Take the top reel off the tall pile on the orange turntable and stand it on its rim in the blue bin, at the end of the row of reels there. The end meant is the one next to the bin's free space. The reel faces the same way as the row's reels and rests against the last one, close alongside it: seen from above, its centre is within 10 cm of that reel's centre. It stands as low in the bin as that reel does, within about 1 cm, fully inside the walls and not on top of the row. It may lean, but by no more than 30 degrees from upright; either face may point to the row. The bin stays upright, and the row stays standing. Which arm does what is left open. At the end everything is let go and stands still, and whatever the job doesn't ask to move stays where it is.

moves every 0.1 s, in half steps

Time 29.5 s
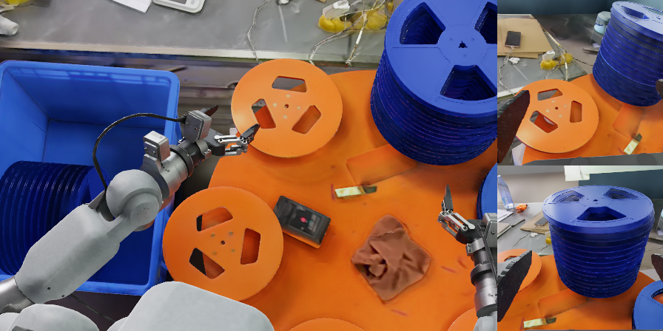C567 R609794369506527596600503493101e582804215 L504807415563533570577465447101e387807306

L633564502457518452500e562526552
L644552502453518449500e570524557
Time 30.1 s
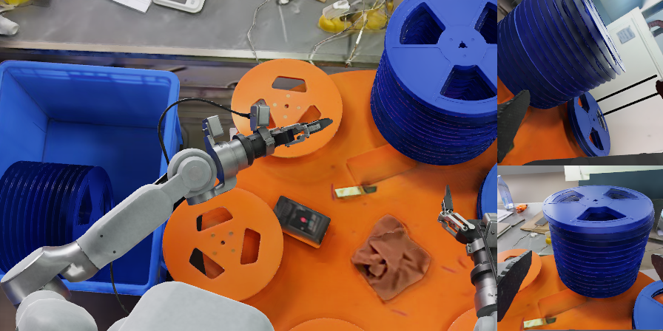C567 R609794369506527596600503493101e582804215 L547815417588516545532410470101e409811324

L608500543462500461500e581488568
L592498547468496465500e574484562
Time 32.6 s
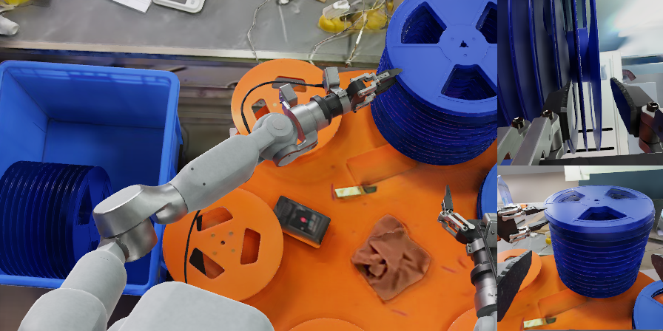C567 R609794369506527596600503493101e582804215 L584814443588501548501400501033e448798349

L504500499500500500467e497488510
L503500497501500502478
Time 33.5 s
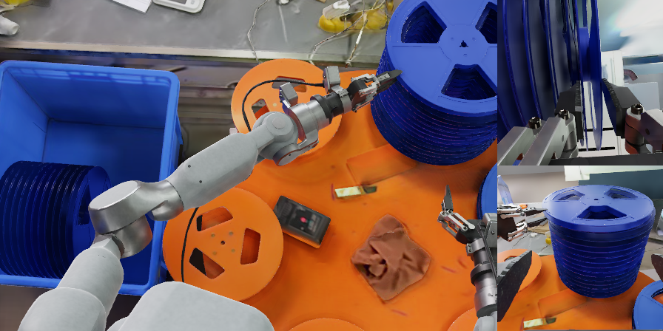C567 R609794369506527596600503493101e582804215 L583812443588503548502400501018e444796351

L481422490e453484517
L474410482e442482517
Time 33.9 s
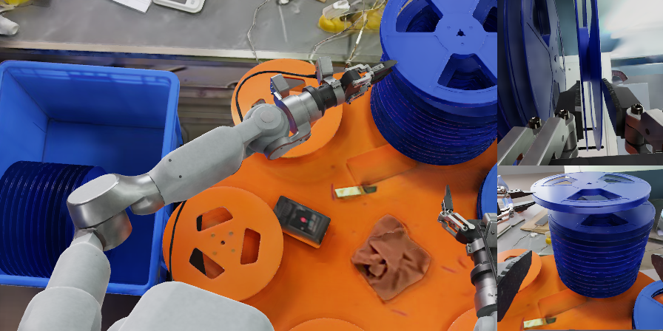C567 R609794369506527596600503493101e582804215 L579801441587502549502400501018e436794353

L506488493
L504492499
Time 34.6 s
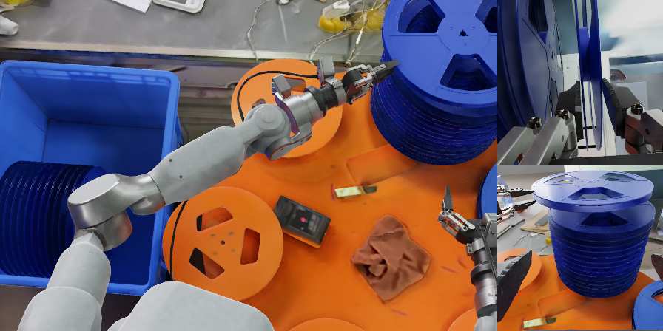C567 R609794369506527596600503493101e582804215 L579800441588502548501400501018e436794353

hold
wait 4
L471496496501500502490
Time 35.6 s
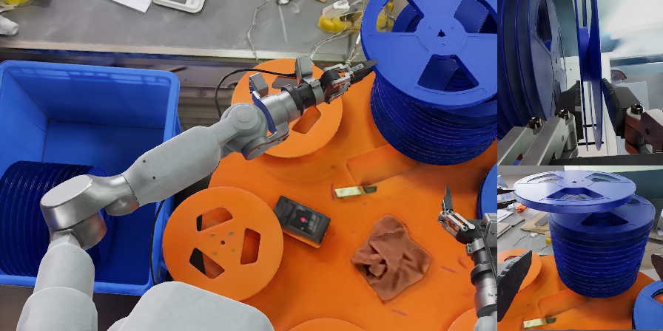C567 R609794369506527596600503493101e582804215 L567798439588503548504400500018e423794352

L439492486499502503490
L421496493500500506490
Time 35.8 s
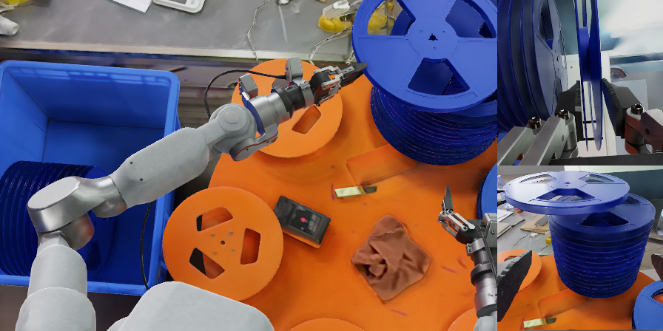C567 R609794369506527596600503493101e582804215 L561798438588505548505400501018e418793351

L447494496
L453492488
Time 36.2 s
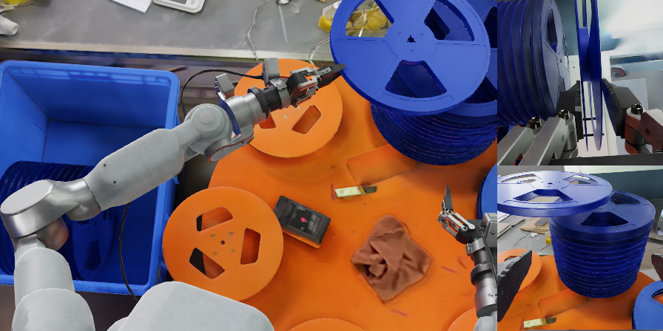C567 R609794369506527596600503493101e582804215 L549796436588507547507400501018e407791348

L447494496
L452494490499500503490
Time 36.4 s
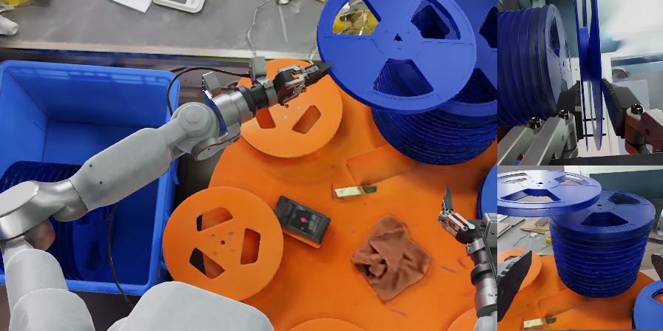C567 R609794369506527596600503493101e582804215 L544795436588508547508400500018e401789347

L439494486500502504490
L423494493500500506490
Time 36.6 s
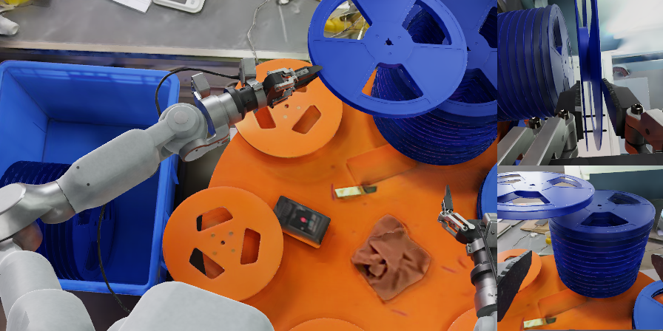C567 R609794369506527596600503493101e582804215 L538795435588509547510401501018e396788345

L447494496
L452494490501500504490
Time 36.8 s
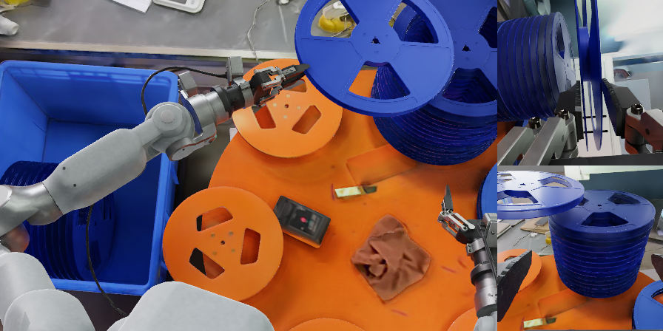C567 R609794369506527596600503493101e582804215 L533794435587510548511401500018e392786344

L439494486
L423492493500500504490
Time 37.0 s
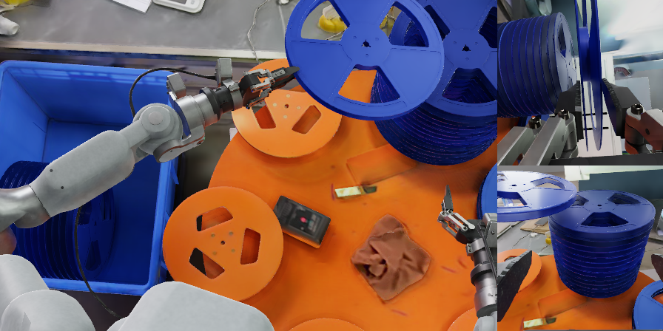C567 R609794369506527596600503493101e582804215 L526794433588511547512401500018e386783341

L449494495
L450494493500500506490
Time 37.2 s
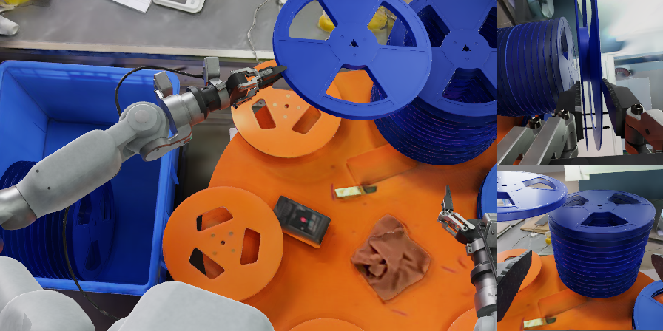C567 R609794369506527596600503493101e582804215 L521793432588512547514401500018e382780339

L438496489500502506490
L420496491501500508490e448470464
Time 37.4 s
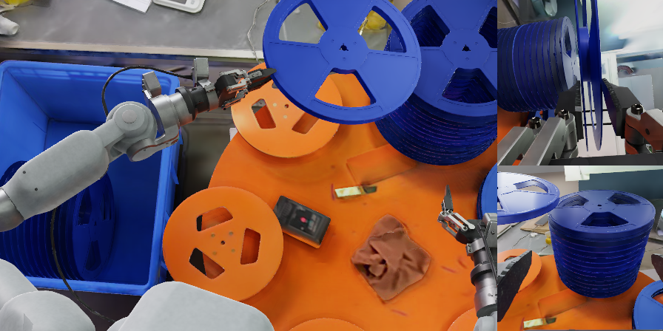C567 R609794369506527596600503493101e582804215 L515793431588514546516401500018e378777337

L447496496e469486473
L452498492500500506490
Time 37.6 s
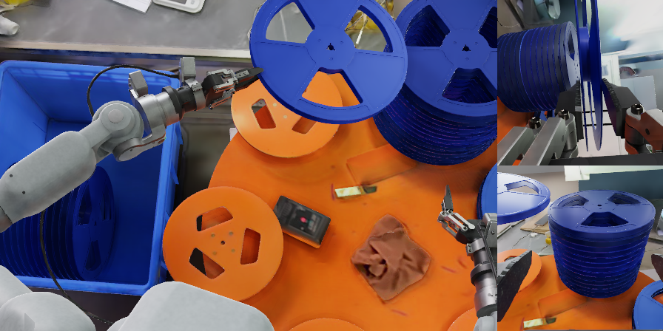C567 R609794369506527596600503493101e582804215 L510792430587516546518402500018e374775334

L439498486499502509490
L420498491500500513490
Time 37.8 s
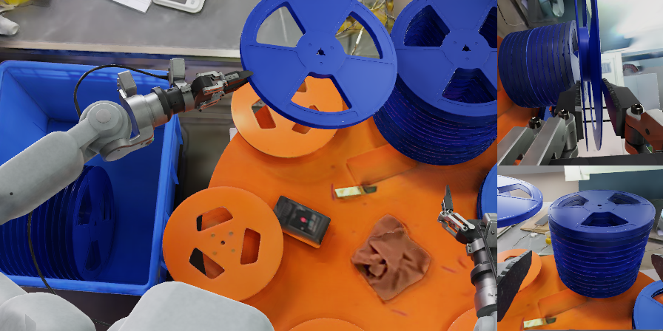C567 R609794369506527596600503493101e582804215 L503792429587519546521402500018e370771331

L447498496501500508490
L452500490499500509490
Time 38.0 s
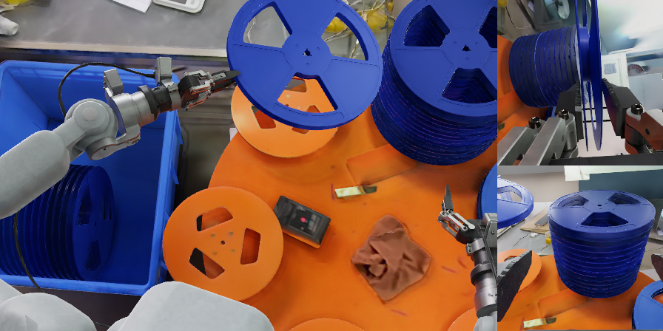C567 R609794369506527596600503493101e582804215 L499792429586521546524403500018e367768329

L439502484500502513490
L421502489502500516490
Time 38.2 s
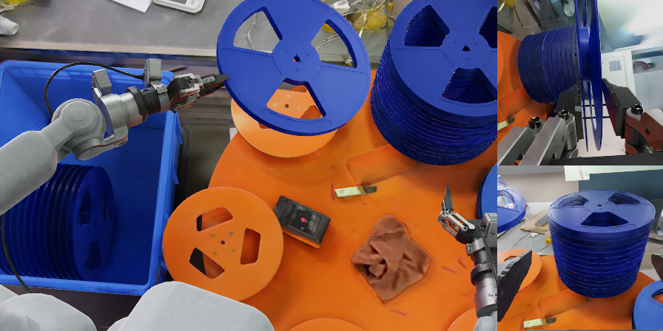C567 R609794369506527596600503493101e582804215 L491792427585526545529404500018e363762326

L449500494500500511490
L452502490500500511490
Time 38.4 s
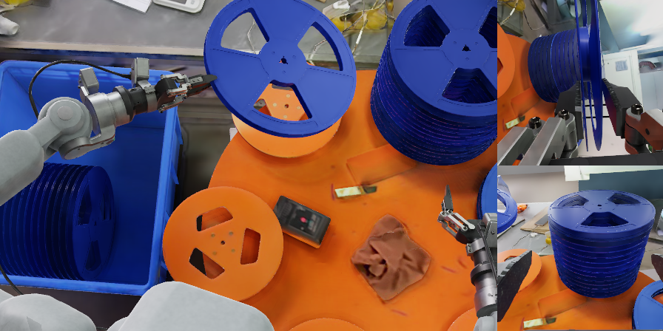C567 R609794369506527596600503493101e582804215 L486792426585529545532405500018e360757324

L439504486500502517490e476456470
L423504488501500521490e474442465
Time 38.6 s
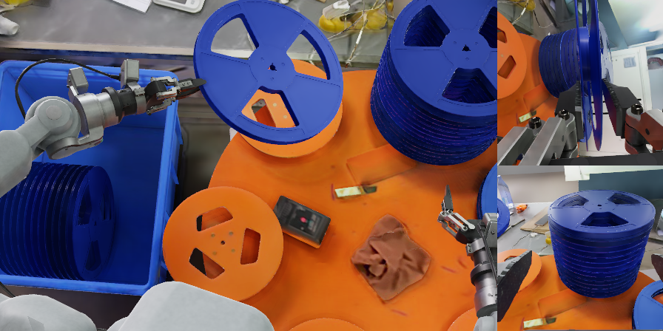C567 R609794369506527596600503493101e582804215 L480793424583534544538408499018e358753321

L449500494500500513490
L451504488499502513490
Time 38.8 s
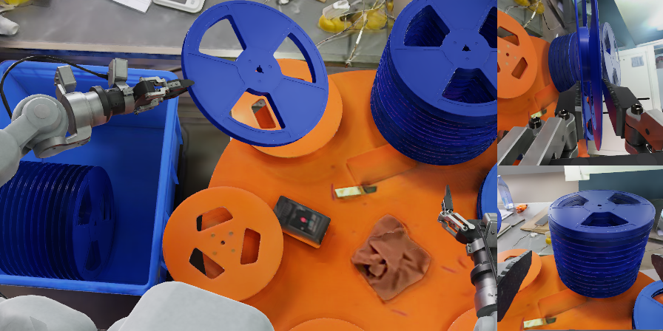C567 R609794369506527596600503493101e582804215 L475793423582538544542409499018e356748318

L439508484500502517490
L419508490502500523490
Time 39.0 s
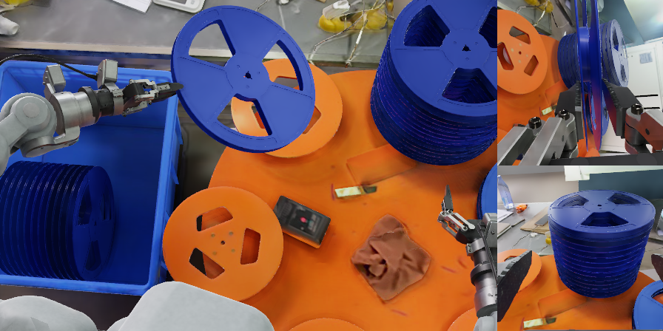C567 R609794369506527596600503493101e582804215 L468794422579543544548412499018e355742316

L448506492499500515490
L449508489499500515490
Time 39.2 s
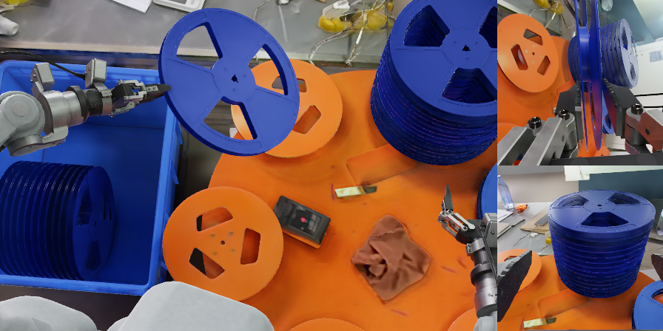C567 R609794369506527596600503493101e582804215 L464794421577547543552415499018e354737313

L437510485499502520490
L420510487500502523490
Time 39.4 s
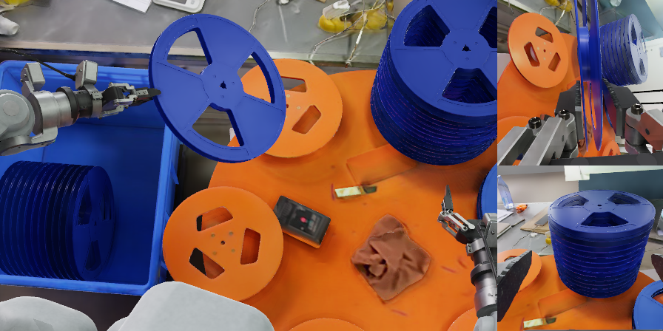C567 R609794369506527596600503493101e582804215 L457795419574552542558419498018e353732311

L446508492500500517490
L444508493500500517490
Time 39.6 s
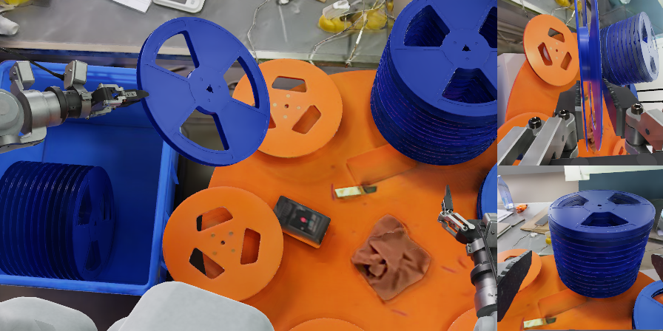C567 R609794369506527596600503493101e582804215 L452795418572556542562422498018e353728308

L433510486501500519490
L420510487500500523490
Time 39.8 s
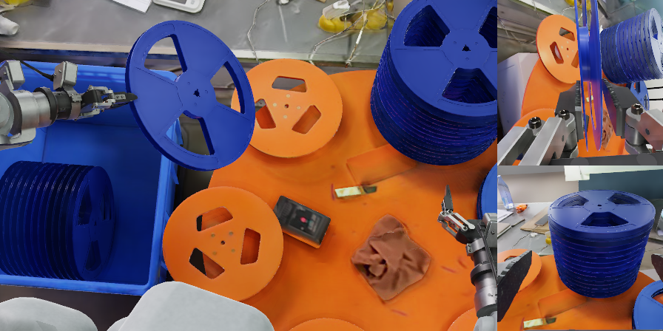C567 R609794369506527596600503493101e582804215 L446796417568560542568426497018e353723306

L445510491499500515490
L445508491499500515490
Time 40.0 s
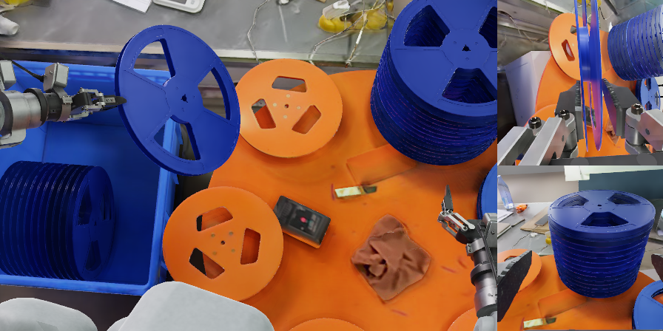C567 R609794369506527596600503493101e582804215 L441796415565564541571430496018e354719304

L431508487501500519490
L417508488500500523490
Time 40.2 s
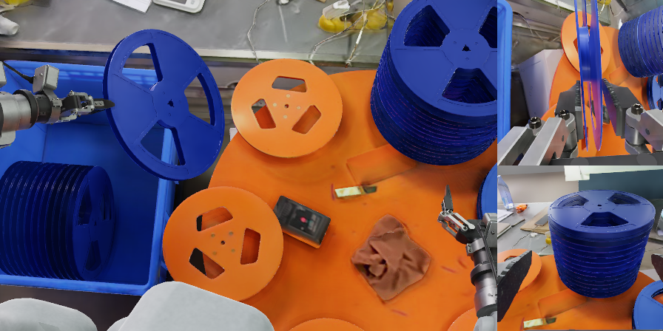C567 R609794369506527596600503493101e582804215 L434797413561568541576435496018e354715302

L444506493499500515490e514446491
L444510493500500517490e519442495
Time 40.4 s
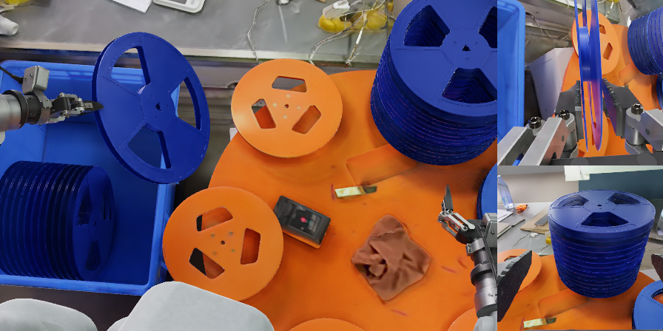C567 R609794369506527596600503493101e582804215 L429798413558571541579438496018e355710301

L433518486499502522490
L424520486500500523490
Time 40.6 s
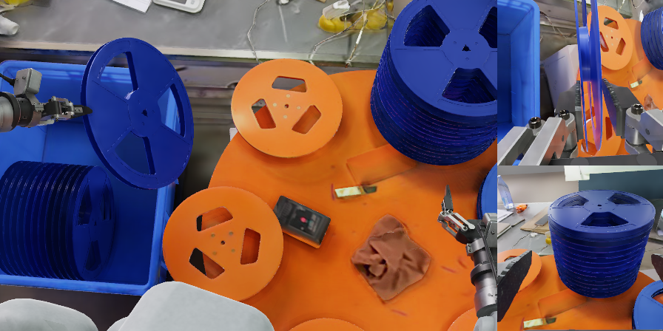C567 R609794369506527596600503493101e582804215 L423800411553575540583445495018e357705300

L428526484500500523490e524444495
L428534484501500525490e529440502
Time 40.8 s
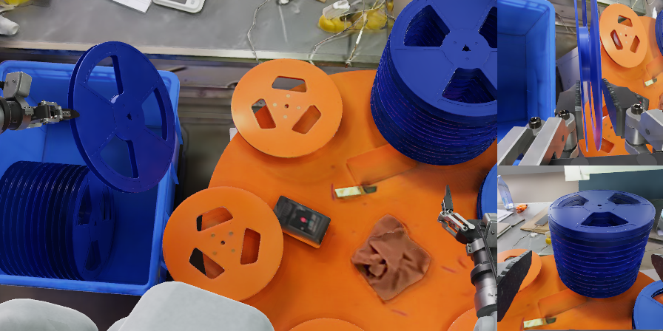C567 R609794369506527596600503493101e582804215 L416802410547578541587451494018e359701299

L440536482498502522490
L448544481498502522490
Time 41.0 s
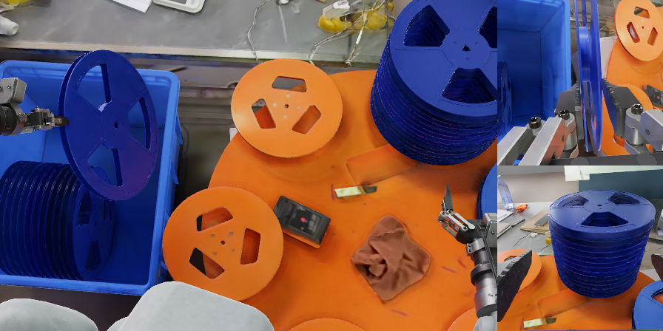C567 R609794369506527596600503493101e582804215 L411806408541582540590458493018e361697300

L448552481500500523490e521470516
L455548483501500519490e524466519
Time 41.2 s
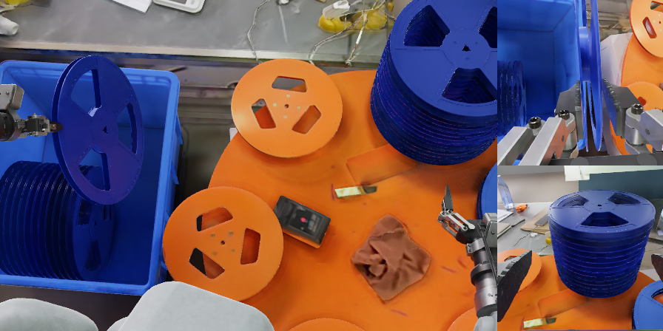C567 R609794369506527596600503493101e582804215 L407810407536584541593464493018e363695301

L464558479498502518490
L466566483498502518490
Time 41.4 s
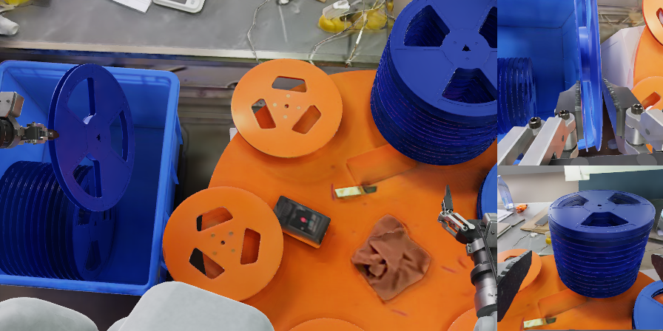C567 R609794369506527596600503493101e582804215 L404816405531586540595469492018e364694303

L468568484497500516490
L475570484499500513490
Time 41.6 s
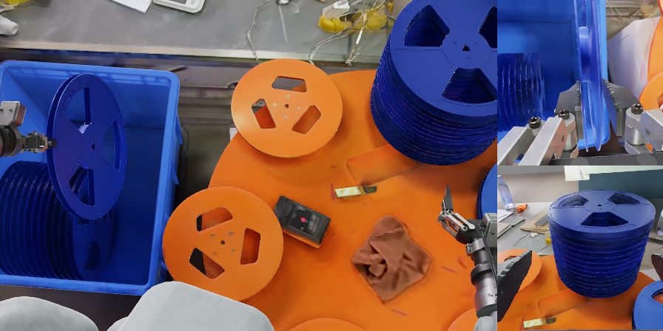C567 R609794369506527596600503493101e582804215 L401822404527588540596474492018e363696305

L480572486498500511490e496524529
L482576485498500511490e492532529
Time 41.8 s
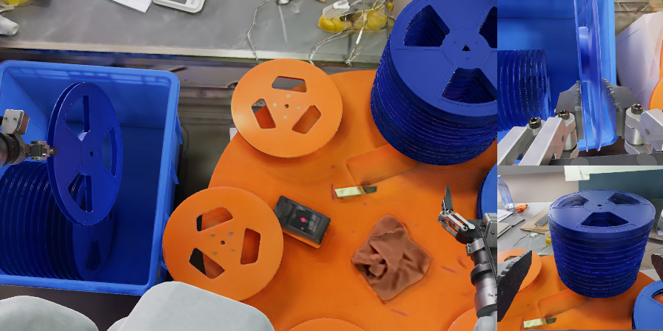C567 R609794369506527596600503493101e582804215 L400830402524589539597477492018e362699307

L486550490499500509490
L487548494500500506490
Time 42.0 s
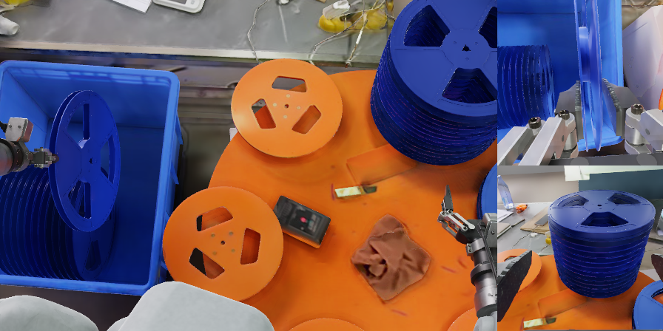C567 R609794369506527596600503493101e582804215 L400835401523589539597479491018e361702309

L482562496500500506490
L479578491498500507490
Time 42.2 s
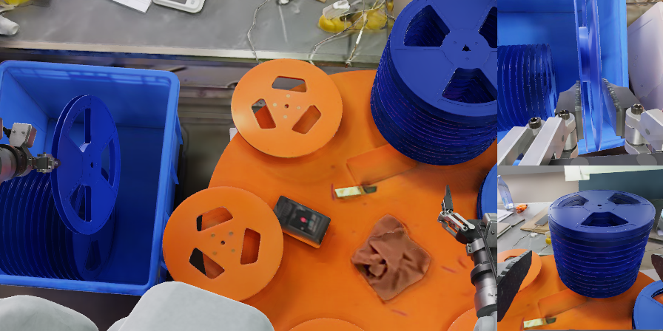C567 R609794369506527596600503493101e582804215 L399841400522589539598480491018e360706311

L482550496498500507490
L482548498
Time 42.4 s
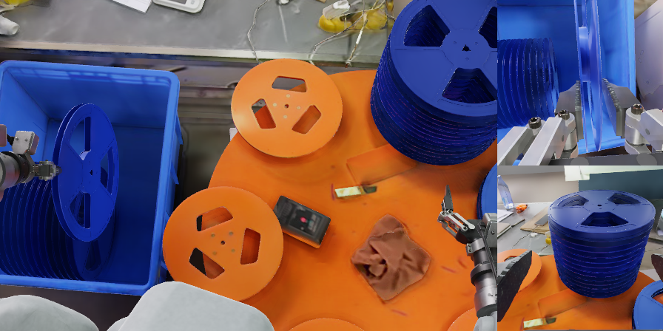C567 R609794369506527596600503493101e582804215 L399847400521590538598481491018e358711312

L482558503
L480572497
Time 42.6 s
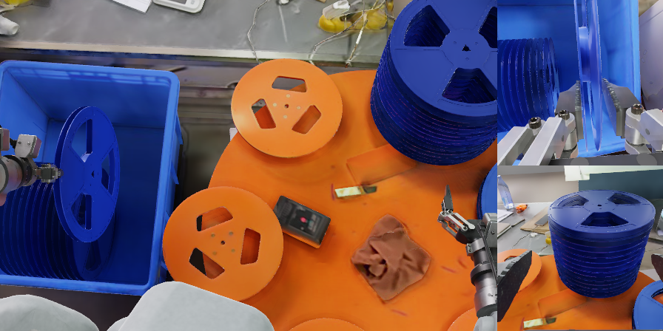C567 R609794369506527596600503493101e582804215 L398853399521590538598481490018e357716313

L482550498
L481540501
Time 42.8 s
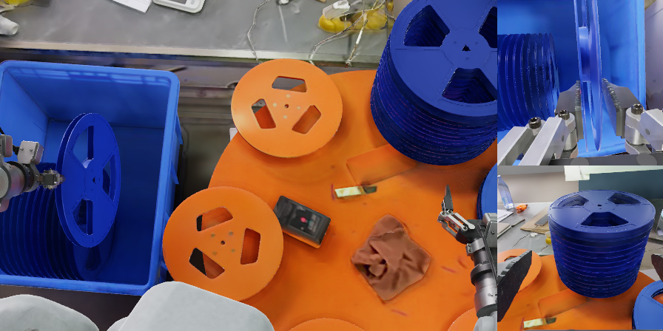C567 R609794369506527596600503493101e582804215 L398858399521590538598481491018e356720314

L482538503
L483538500
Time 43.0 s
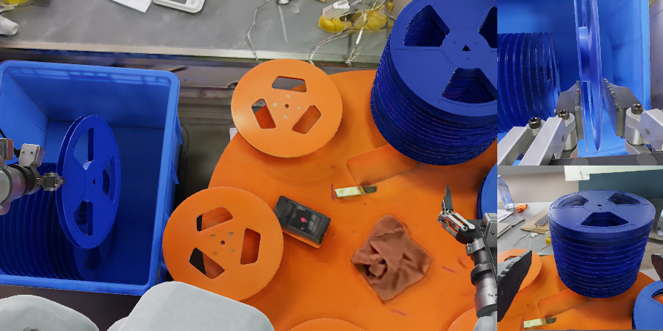C567 R609794369506527596600503493101e582804215 L397862399521590538598481491018e356723314

L485528501500498504490
L484522504
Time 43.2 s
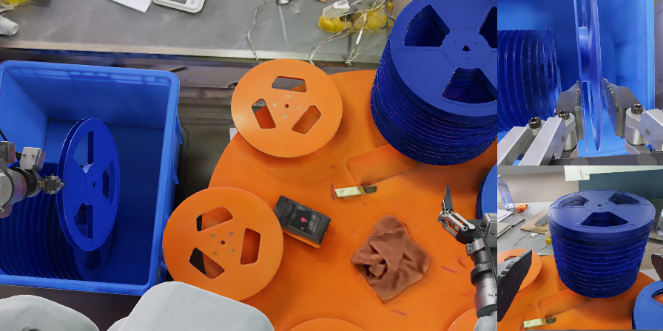C567 R609794369506527596600503493101e582804215 L397864398520590538598482491018e355726314

L487518505
L486516503
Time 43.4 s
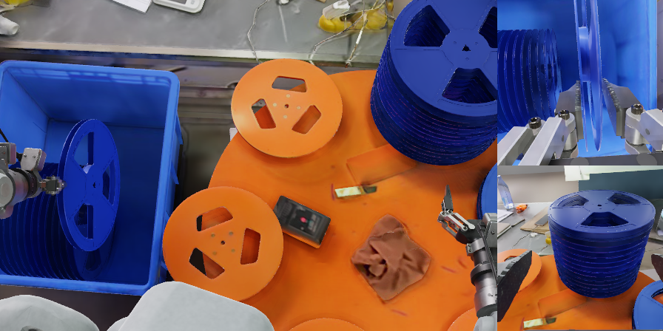C567 R609794369506527596600503493101e582804215 L397866399520590538598482491018e355728314

L486514503
L486514503
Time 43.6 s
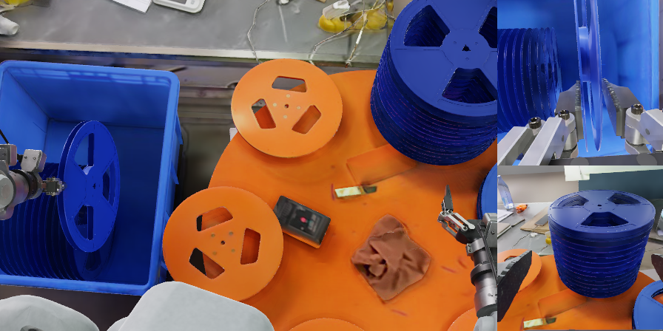C567 R609794369506527596600503493101e582804215 L396867398520590538598482491018e355729314

L488516502
L488510502
